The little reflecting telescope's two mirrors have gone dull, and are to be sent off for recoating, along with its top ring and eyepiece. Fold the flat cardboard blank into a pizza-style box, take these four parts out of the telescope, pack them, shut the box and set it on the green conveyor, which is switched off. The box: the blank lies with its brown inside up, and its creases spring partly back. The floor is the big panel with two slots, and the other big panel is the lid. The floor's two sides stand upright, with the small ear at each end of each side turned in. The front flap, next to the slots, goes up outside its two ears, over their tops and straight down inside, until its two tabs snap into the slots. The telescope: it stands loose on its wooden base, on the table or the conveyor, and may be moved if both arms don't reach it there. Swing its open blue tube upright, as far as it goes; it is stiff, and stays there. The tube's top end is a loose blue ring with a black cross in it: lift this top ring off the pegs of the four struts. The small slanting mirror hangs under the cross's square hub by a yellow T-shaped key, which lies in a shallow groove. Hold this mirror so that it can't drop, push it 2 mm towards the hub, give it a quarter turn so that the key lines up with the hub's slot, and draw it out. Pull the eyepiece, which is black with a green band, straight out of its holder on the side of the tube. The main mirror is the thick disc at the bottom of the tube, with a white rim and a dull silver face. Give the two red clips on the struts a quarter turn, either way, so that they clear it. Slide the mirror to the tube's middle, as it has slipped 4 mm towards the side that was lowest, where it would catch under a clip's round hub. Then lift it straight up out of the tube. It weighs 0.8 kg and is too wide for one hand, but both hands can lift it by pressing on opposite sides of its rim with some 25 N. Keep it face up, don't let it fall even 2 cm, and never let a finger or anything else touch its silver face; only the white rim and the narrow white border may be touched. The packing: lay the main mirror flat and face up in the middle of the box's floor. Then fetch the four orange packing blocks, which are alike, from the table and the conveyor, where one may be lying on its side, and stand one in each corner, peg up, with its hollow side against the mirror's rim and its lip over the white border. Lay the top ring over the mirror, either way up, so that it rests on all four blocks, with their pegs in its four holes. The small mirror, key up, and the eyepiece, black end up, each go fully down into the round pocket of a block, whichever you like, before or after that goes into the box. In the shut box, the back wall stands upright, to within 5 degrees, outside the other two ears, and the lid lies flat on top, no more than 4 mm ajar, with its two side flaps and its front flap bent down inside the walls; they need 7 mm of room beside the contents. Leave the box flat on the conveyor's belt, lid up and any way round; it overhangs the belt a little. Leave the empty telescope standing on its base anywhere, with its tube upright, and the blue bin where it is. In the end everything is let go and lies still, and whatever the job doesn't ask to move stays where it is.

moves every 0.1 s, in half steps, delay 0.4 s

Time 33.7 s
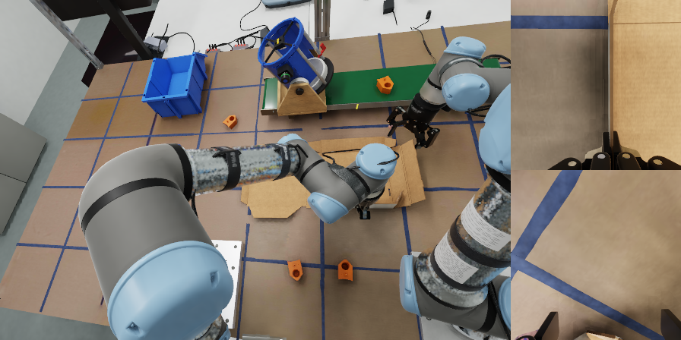C562 R577712363473593474558494419087 L537708312499600500506500600004

R472508500
R470506500
R475498490
R484490479500498500500
